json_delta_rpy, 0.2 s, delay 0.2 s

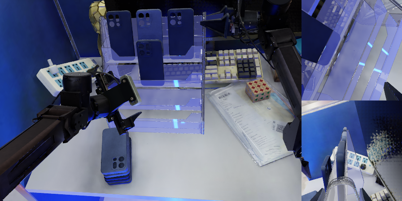R 578 -32 301, 6 100 5, 95 -5 -30, 41. L 388 172 194, 66 -55 -51, -74 -40 -54, 87. Camera -121 2 766, 65 15 -74, 9 -99 -12

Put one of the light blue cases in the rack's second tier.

{"right": {"grip": 0.29}, "left": {"position": {"x": -11.7, "y": 6.7, "z": -7.2}, "rotation": {"roll": 5.1, "pitch": 0.7, "yaw": -6.2}, "grip": 1.00}}
